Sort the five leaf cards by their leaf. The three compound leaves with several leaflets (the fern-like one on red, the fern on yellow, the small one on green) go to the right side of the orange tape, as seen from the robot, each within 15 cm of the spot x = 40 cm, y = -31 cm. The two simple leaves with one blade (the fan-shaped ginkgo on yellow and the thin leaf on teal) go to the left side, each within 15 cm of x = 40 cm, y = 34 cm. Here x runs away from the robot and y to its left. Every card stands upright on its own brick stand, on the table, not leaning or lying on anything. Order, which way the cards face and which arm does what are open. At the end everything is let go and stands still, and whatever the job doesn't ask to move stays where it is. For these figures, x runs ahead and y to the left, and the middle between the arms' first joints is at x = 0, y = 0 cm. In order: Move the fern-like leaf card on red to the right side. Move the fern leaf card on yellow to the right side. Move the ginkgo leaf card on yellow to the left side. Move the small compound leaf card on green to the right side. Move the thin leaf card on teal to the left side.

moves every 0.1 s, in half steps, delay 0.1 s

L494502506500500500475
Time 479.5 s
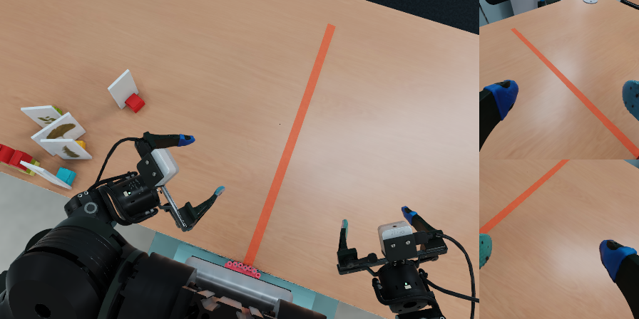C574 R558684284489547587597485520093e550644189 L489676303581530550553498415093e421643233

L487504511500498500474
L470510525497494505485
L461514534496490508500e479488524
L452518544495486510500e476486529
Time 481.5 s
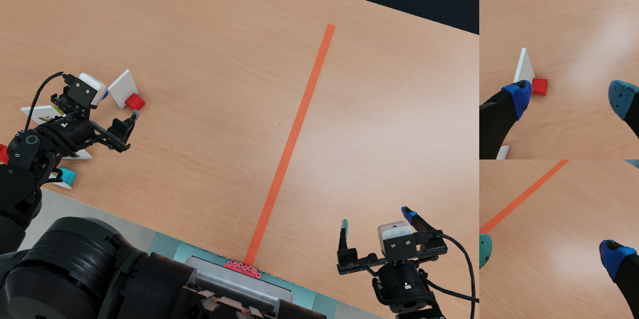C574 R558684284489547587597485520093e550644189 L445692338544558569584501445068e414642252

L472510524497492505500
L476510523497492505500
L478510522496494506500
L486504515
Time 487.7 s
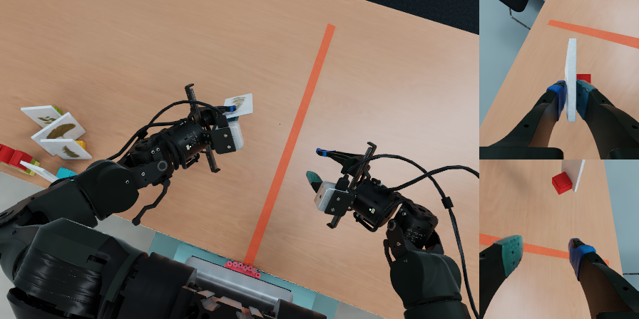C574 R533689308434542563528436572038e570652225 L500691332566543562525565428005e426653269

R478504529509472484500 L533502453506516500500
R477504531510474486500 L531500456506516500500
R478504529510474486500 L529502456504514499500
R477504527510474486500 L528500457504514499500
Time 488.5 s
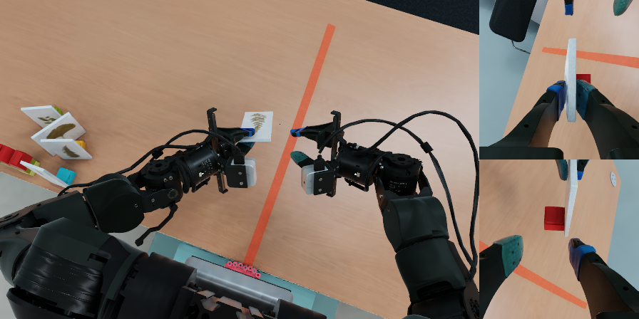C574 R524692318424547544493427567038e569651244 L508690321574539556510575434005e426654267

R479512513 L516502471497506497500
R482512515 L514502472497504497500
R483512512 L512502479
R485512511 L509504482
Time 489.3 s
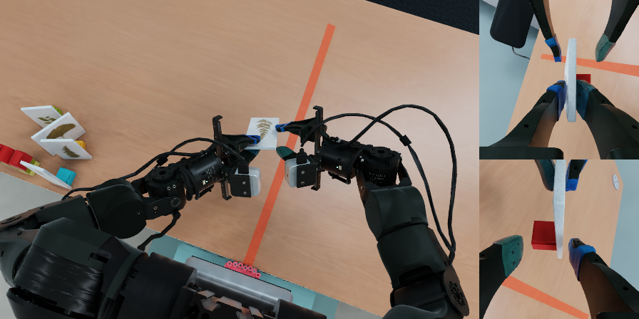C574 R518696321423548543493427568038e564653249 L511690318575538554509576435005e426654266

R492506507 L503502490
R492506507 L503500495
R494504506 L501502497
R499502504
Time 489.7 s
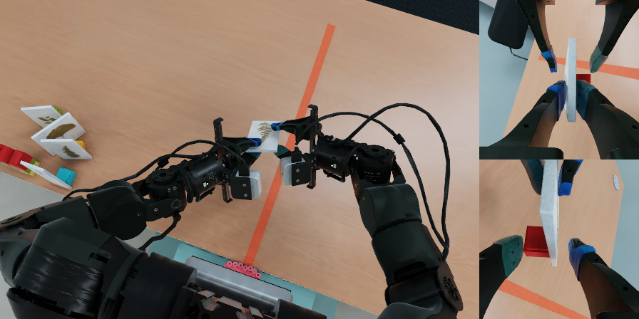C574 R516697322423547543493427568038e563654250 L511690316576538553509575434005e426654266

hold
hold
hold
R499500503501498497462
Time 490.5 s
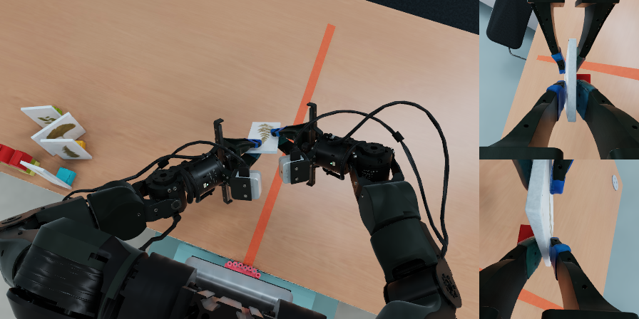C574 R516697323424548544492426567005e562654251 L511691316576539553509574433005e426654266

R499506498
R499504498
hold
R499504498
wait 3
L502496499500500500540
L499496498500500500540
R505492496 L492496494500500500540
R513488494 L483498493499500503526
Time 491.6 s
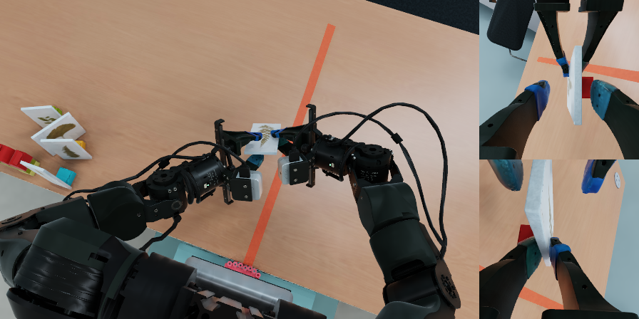C574 R516698323425549544492426567005e563654250 L512690316576537553510574434042e425654266

R527482487499502503496 L466492482499500503513
R538480481497506505496 L455486473
R547486478498518511496 L457488479499496503500
R549496477497528516496 L463492489496492501500
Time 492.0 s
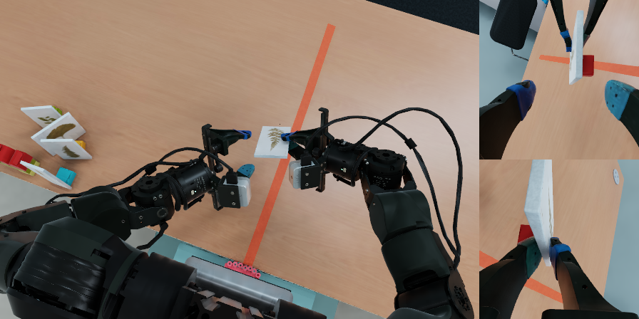C574 R522695320425547546496427568005e566653246 L506687312576537553510574434061e421650264

R555506475495534516496 L466500512494480496500
R557504476498534518496 L465510529491470492500
R559504476498534518496 L462514538489464491500
R559504474495534516496 L461516541488462489500
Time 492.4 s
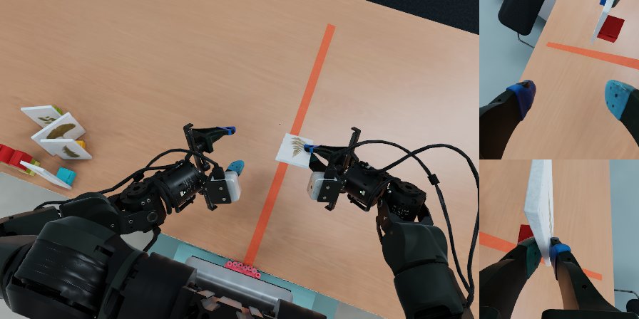C574 R533697315432541561520430569005e568654235 L500686315570535563525571434061e419648262

R559504476495534516496 L458516539488462489500
R557502476497534516496 L458518538486462490500
R559504476497534516496 L455518536486462490500
R559504476497534516496 L455518534488462489500
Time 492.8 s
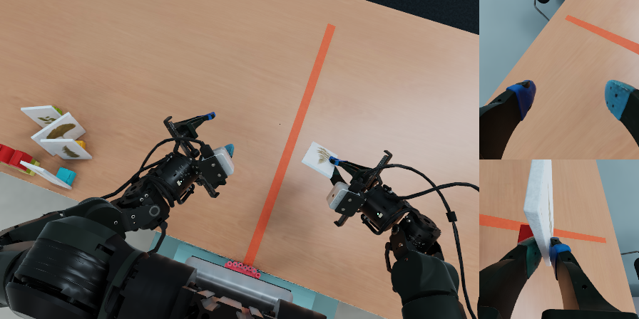C574 R544698310445537575544437564005e568654225 L493687323555534576548562438061e421650259

R560506478497534516496 L451518531488462489500
R559504476497534516496 L451518529488462489500
R561506475497534516496 L450518527488462489500
R561506475496534514496 L451518525486462490500e525520475
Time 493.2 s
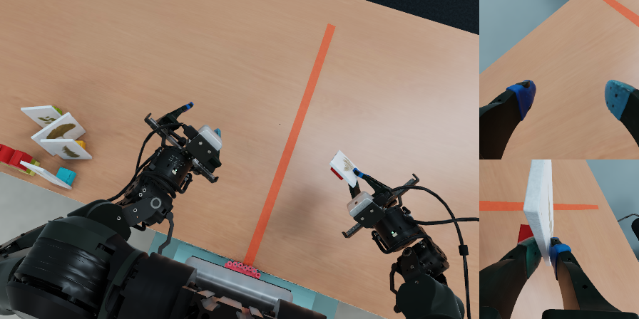C574 R555699305460533585565445552005e567653218 L484689330537535586569552450061e424653256

R560504478496534514496 L449518524485462488500e526522472
R561506475494534515496 L448516520487462487500
R562504477497532516496 L444518517486462490500
R560504478497532516496 L446518514485462488500
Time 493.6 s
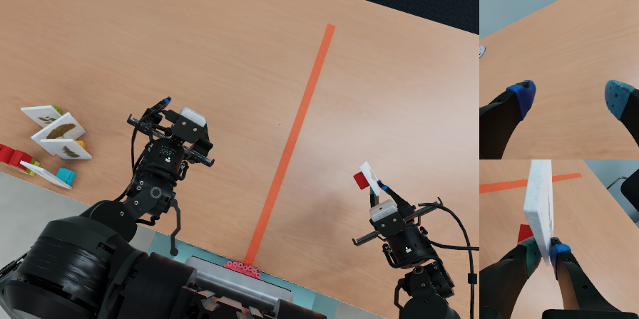C574 R567701301477533592582455537005e565652213 L474691335516540590585541467061e429657252

R561506475496534514496 L445516512487462487500e535520478
R559508476496534514496 L447514512489462487500e540522476
R557508476497534516496 L445516506487462487500
R557506476497534516496 L444518502485464488500
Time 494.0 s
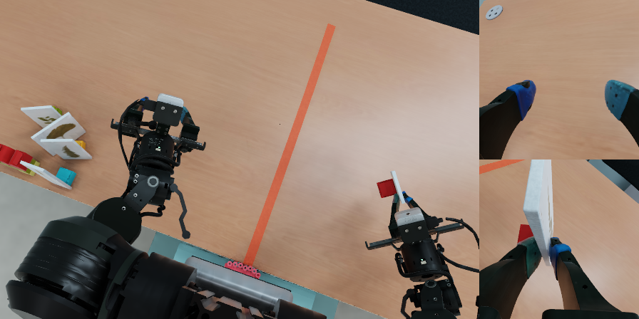C574 R578702296495535594592465518005e564652209 L464693337496546589595530489061e435661248

R557506476496532514496 L444514504487464487500e540516488
R557506476496532514496 L446512503489462487500e551520487
R556506477496532514496 L446514497487462486500
R554506478496530514496 L446512495487462487500
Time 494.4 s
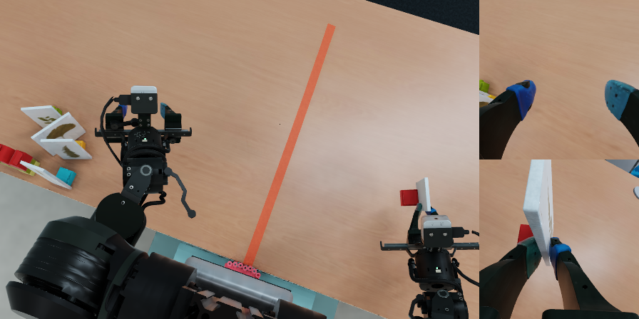C574 R589704291512538592597476497005e562652207 L453696337479554581597520512061e442664246

R550504479498528513496 L446510495489462487500e541512503
R550502479498528513496 L449514492489464485500e548514505
R546504480498526511496 L447514488487464486500
R543504483499524511496 L447512488487464487500
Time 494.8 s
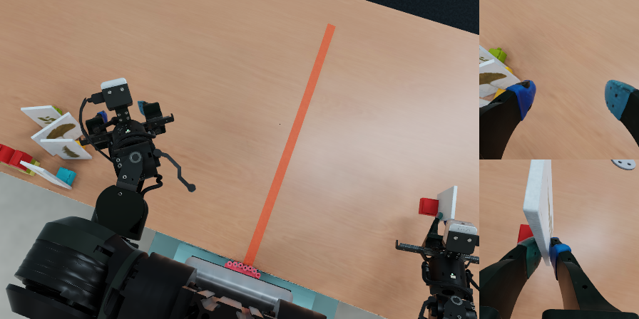C574 R599706287526543586597484479005e561653207 L442697336464563569592512537061e449666247

R539508485499524511496 L447510488489462487500
R538512487499524509496 L449512486489462485500e536508524
R532514493501522508496 L452510483489464487500e540508524
R524520496501522508496 L458512483489466485500
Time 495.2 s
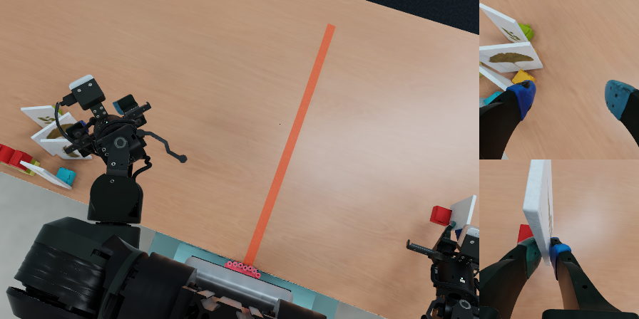C574 R605709283535548581593491465005e560654207 L432699333454571553580508559061e453667252

R516524499501520508496 L458510483489468487500
R511522502501516508496 L459508484490470489500
R510522503501512504496 L458504487490472491500e523500530
R508522504501508502496 L459504486492474490500e530500532
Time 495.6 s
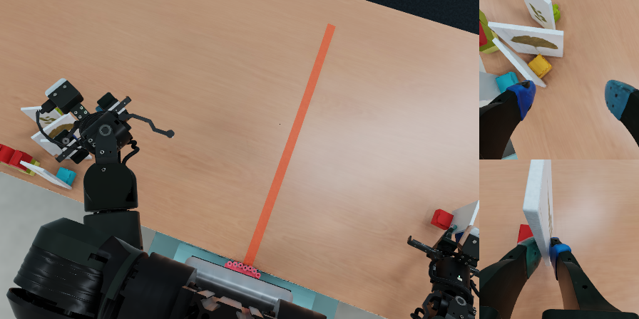C574 R608714282542551575589495454005e558656211 L424701329450578537566506575061e456668257

R503522503 L473510484494476487500
R504518505 L475510483492478490500
R504510505 L484506491494486494500
R503508508 L481502494494488496500e522496526
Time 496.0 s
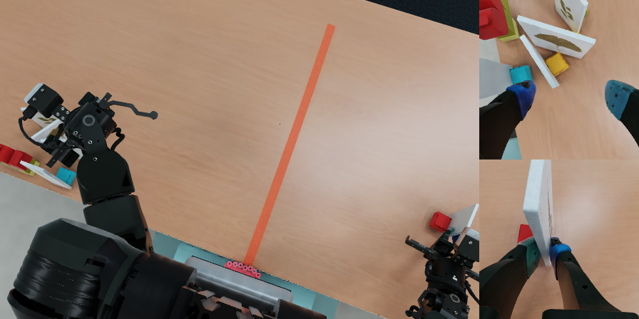C574 R608719282544552573587495451005e558658214 L419702326451583526553505584061e460667262

R503508508 L480502492494488496500e527496529
R502508506 L491506492497488492500
R502506506 L493508492496492493500
R503506508 L489506491496494495500
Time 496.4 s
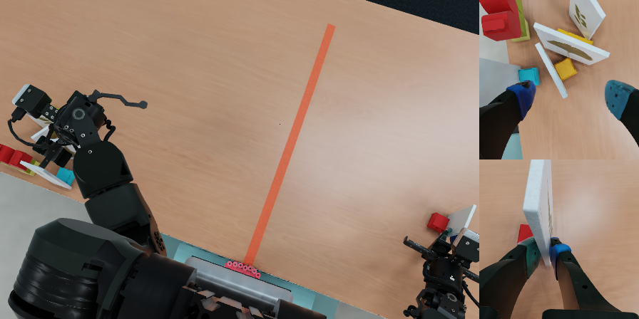C574 R609721282544552574587495451005e558659216 L415702325450584520546506588061e462667266

R500506506 L487504494497494497500e515496518
R497510503 L485500494497494499500e517494520
R496514501 L494504496498496494500
R496514501 L496506495
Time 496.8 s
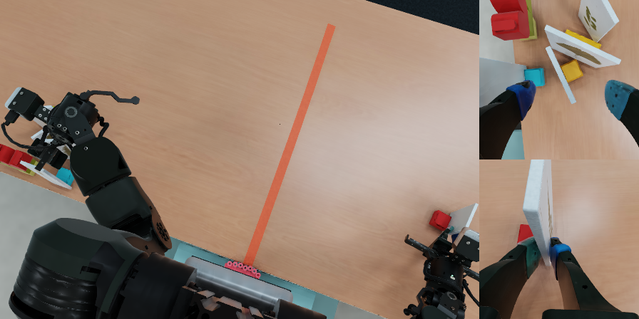C574 R610721283545549575587495451005e558659218 L413702324451585517542506590061e464666268

R493514498 L497504497
R492514496
R492512496
R492512496
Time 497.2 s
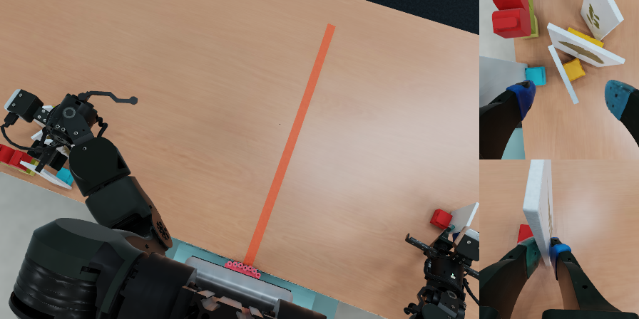C574 R610721283545548575587495451005e558659219 L412703323452586516542506591061e464666268

R492512496
R492512496
R492512496
R492512496
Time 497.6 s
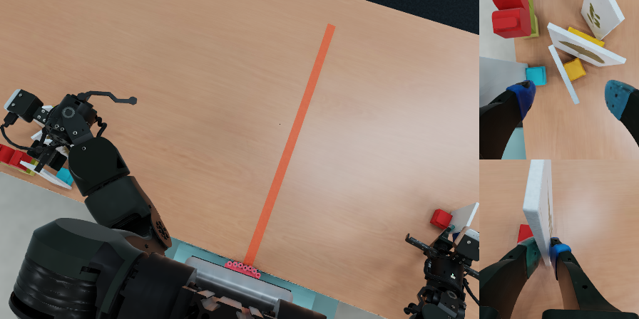C574 R610721283545548575587495451005e558659219 L412703323452586516542507591061e464666269

R492512496497500503534 L500504500500500500494
R492512496497500503534 L498506501500500500494
R496500501503500501523 L496524501500498500488
R508486504503500497505 L492536503501496502488
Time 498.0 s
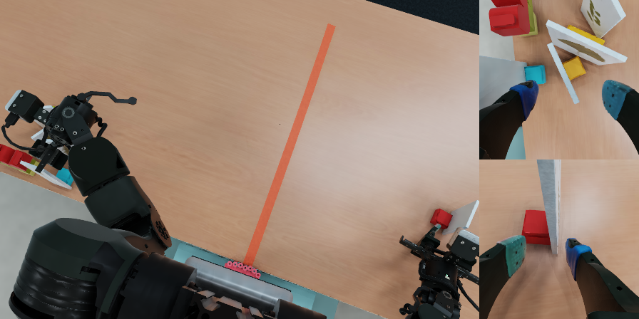C574 R608724282543552573587496451035e558660219 L412704323452586516542506590054e464666269

R506486498 L495544497500496500488
R500484494 L495542497500496500488e514496510
R491482480 L496530495498496501488e515496512
R485476469 L508520497499498498488
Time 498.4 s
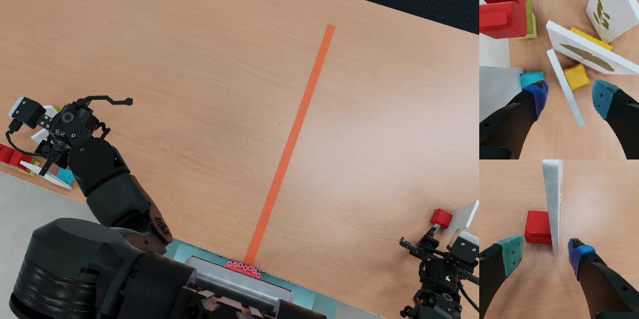C574 R607723281543552574588496452037e557659216 L410711323451586515539506592036e464666270

R483472462 L508510499499500498488
R480468460 L504504499500500500488
R481472475 L504502501500500500488
R483476487501498497500 L504502499500500500489
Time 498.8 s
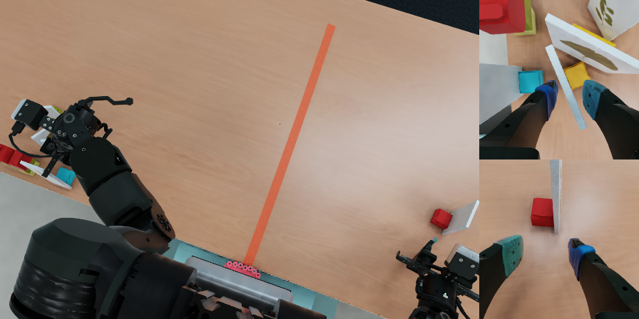C574 R603718274543552574588496452037e555656206 L410713323451586515539506592019e465666271

R475472506504490494500 L504502499500500500491
R472472516505482490500 L502502499500500500494
R464468525506476485500 L502496499500500500495
R457466527504474486500 L502488499e511496507
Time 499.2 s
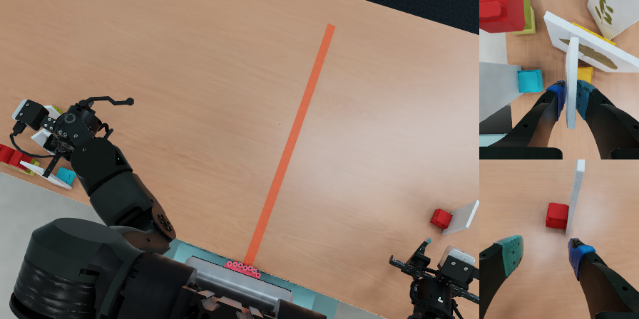C574 R598714275539549578591492460037e554654202 L411713323451586515539506592005e466666271

R453466529504472486500 L502474499498506501500e510498503
R455466528506470485500 L503462503499512498500
R455468528506472485500 L505464503500524500504
R453470529504472486500 L511470501501534502500
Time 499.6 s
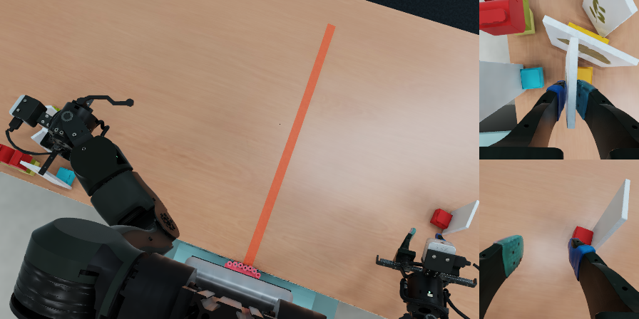C574 R589708280527544586596484478037e555652200 L412708323454587517545506589005e466666270

R451470529506472485500 L522482497498538501500
R453468529506472485500 L531490498498540501500e474510450
R451472529506472485500 L535494499498542501500e467510446
R451472529506472485500 L528492495497544505500
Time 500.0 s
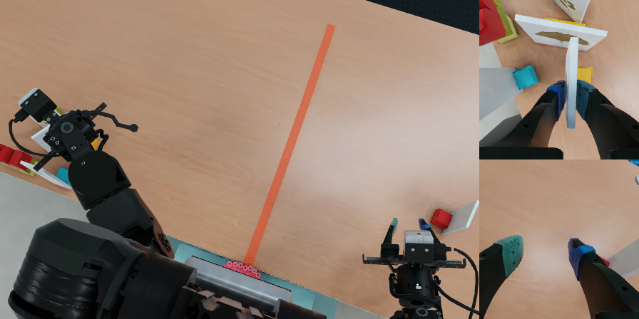C574 R579703285513540591597474497037e557650199 L418705324461587529567505574005e464667263

R451472529506472487500 L527488499499542504500
R453468535508472487500 L531490498499540504500
R451470536508470485500 L535492497499540504500e459498455
R450472534506470485500 L537492496501542504500e449496454
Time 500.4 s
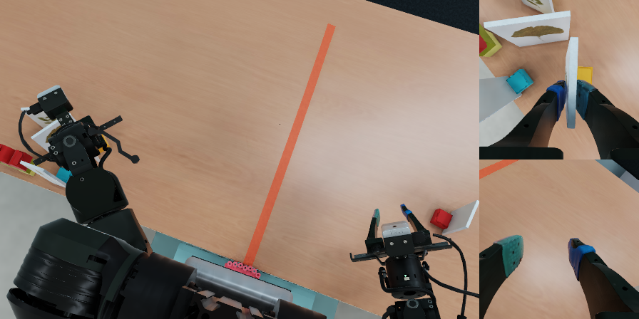C574 R569699290499537593592465515037e560649200 L424704324470587539586506551005e460668255

R450472534506470487500 L530492496500542506500
R448474534506470487500 L533490497502542506500
R448476533506472485500 L536490500502542506500
R448478533506472485500 L535490499503542508500e452486472
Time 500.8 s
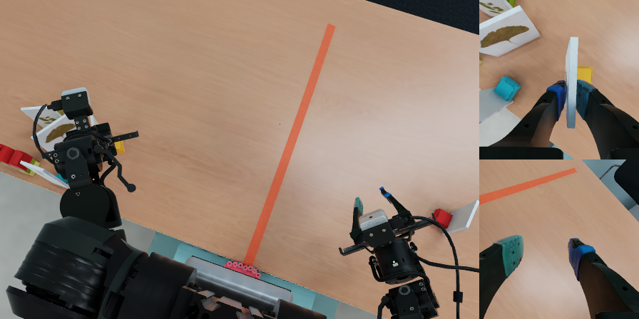C574 R559695296483535592583455533037e563649203 L432703323481586547597508524005e454667248

R448478533506470487500 L536490500504542507500e446484472
R448480534506470487500 L535492497504542507500
R448480534508472485500 L539494497506542504500
R448482533508472485500 L540492499506542506500
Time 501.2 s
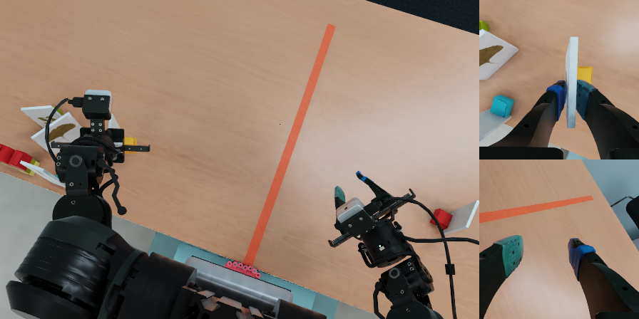C574 R549693301468536588570446547037e565651208 L440701323493584554599510496005e446664243

R446482533506472487500 L541492497507542508500
R446484533506472487500 L544492498507542508500
R446486533506472487500 L541492497507542508500
R448488533506472487500 L542492499509542508500
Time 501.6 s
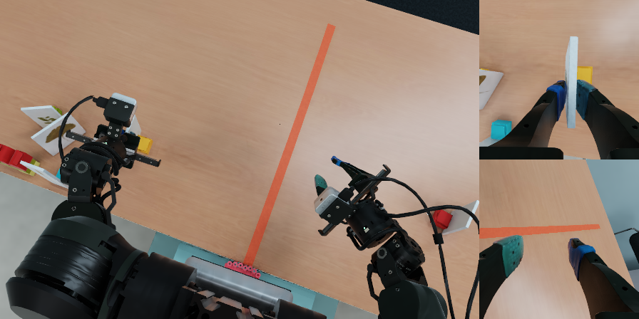C574 R538691307455537581553438558037e566653215 L448700323506581558594515469005e442662240

R450490532504472488500 L541492497511540507500
R451492531504474488500 L543494496511540507500
R455494530505474490500 L543494496511540509500
R457494527505476490500 L545494495513540508500e458480506
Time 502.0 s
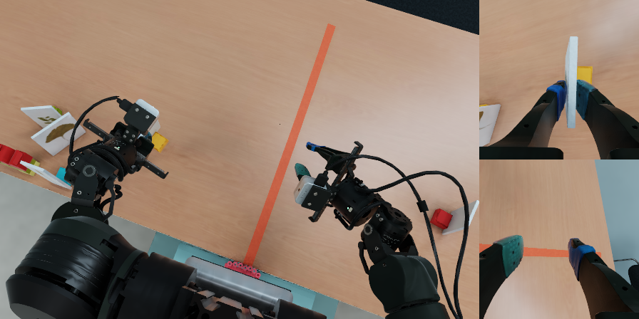C574 R528690312443540572535433565037e566655224 L457698324519577561581522446005e438660240

R460496526505478490500 L544492493513540508500e453476510
R460496524505478490500 L544494493514540510500
R463498523503480490500 L547494495515540508500
R465498522504480492500 L546496493517538507500
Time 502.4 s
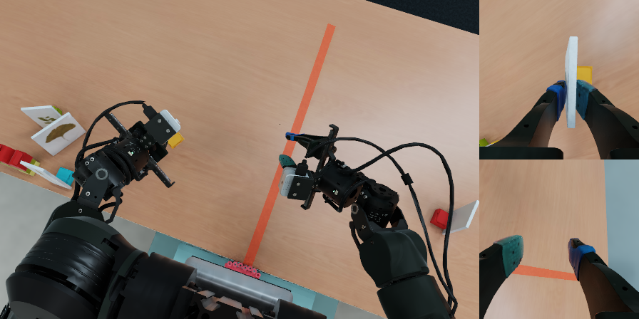C574 R520690316436544563519429568037e565656233 L466696324533571562562533429005e431657241

R467498522504482492500 L544496493517536507500e465480522
R469500521503482490500 L545498491517538507500e463480529
R468500519504484492500 L542496494520536508500
R470500519502486493500 L543496496519534506500
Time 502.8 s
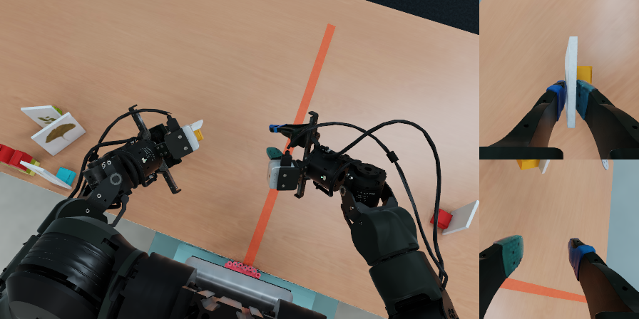C574 R514691320431547556506427568037e564656241 L476695323546564561540546421005e426654245

R474504517501490496500e497490535 L542494499521532506500
R477506518502494499500e496492531 L540496499521530506500
R480510517 L537496498518528504500
R480508517 L534496499518526504500
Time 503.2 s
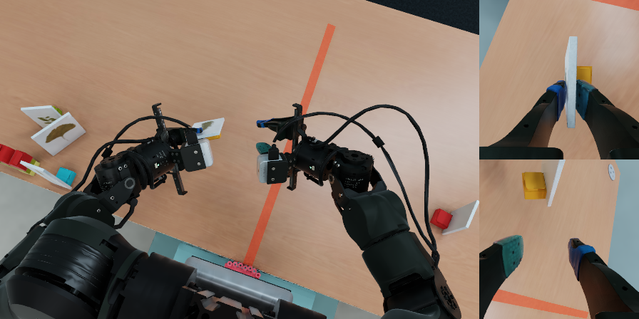C574 R509693323429549551500427569037e562655247 L485693322558557558521558422005e424653249

R482506517 L531496498518522504500
R484506516 L528498497518520502500
R489502512 L518498498511514501500
R491500510 L513500500507510502500
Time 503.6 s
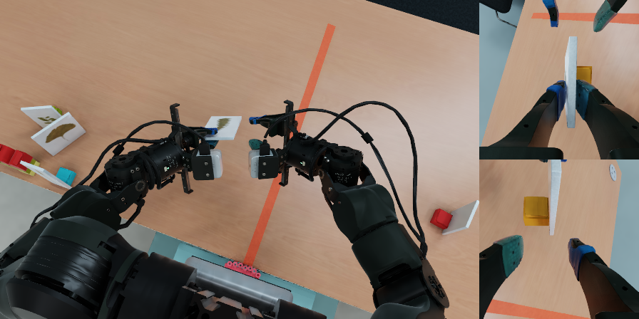C574 R506695325429549551500428569037e559656250 L491692322565551556509568427005e424654253

R491500511 L513498500510510503500
R489502510 L515498499511510502500
R491500510 L513498500509508501500
R491500510 L515500499504508501500
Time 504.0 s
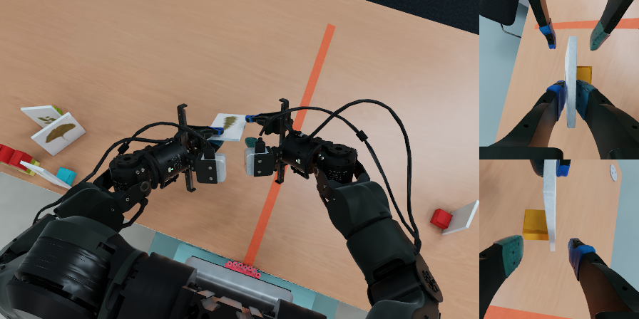C574 R504697326429549551500428569037e558656252 L494691322568548555504572431005e424654254

R491500510 L515498499504506501500
R492498507 L510500499
R497496505 L504500499
R499494504
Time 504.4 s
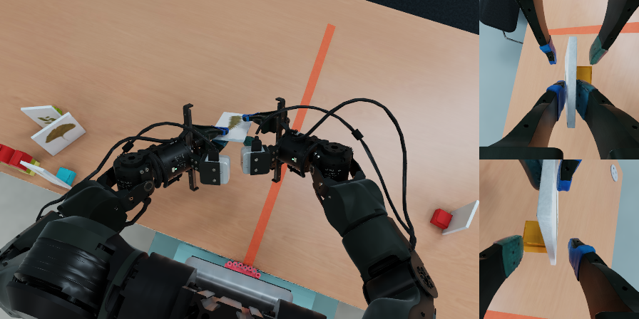C574 R503697327429549551500428569037e556656253 L496691322570547554502574433005e425654255

R499494504
R499494504
R499494504
R499496503
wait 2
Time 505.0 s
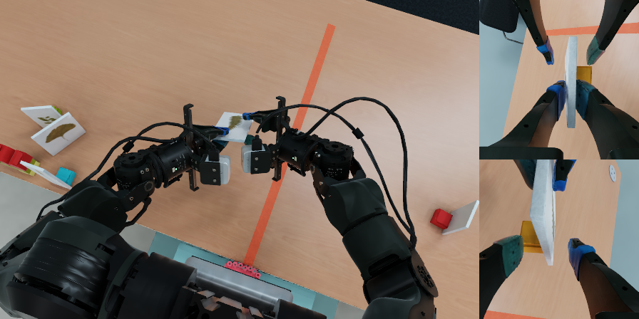C574 R503697328429548551500427568037e556656253 L496691322570547554502574433005e425654255

hold
R496500501502500499462
R494502502502500499462
R496502499500500500477
hold
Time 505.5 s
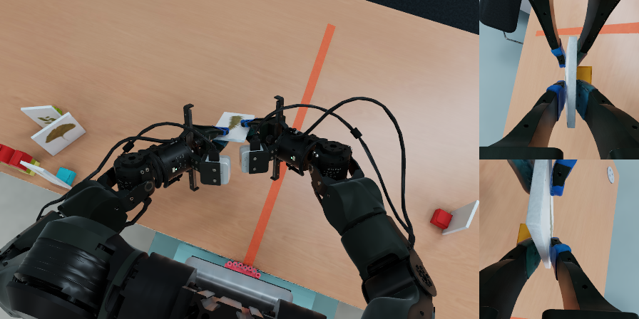C574 R502697328429548552500426568005e556656253 L496691322570547554501574433005e425654255

hold
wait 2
L500500500500500500540
L500500500500500500540
R507496496 L494496494500500500540
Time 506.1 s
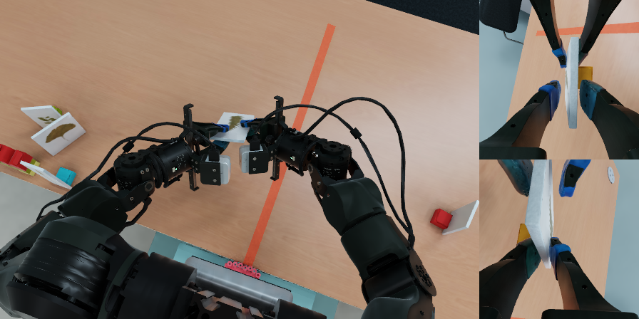C574 R502697328429548552500426568004e556656253 L496691322570547554502574433026e424654255

R514492491 L488492489500500500540
R528488484498504501496 L473484477500502500532
R535484480497508503496 L459478474501500502516
R547492482495518510496 L459480478498498501500
